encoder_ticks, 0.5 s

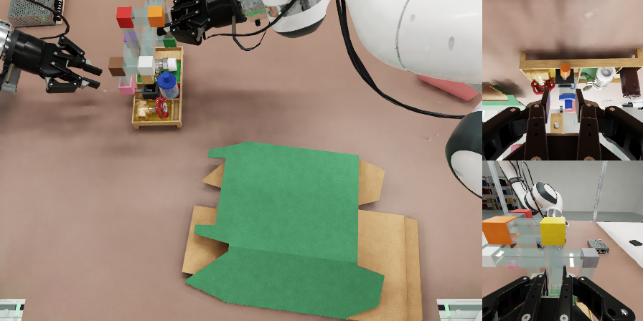R joints 47 50 -11 -73 97 130 -115, 584 146 216, -1 93 -37, 100 1 0, 24. L joints 1 27 -5 -122 -70 124 -38, 537 311 103, -1 -81 -59, 100 -2 0, 32. Camera 20 -6 834, 40 -1 -92, -1 -100 1
2583,2618,1923,1218,3152,3525,740,24,2064,2354,1991,661,1256,3454,1612,32

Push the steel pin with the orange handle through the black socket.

2574,2701,1923,1309,3150,3523,747,0,2057,2415,1981,696,1223,3457,1648,32
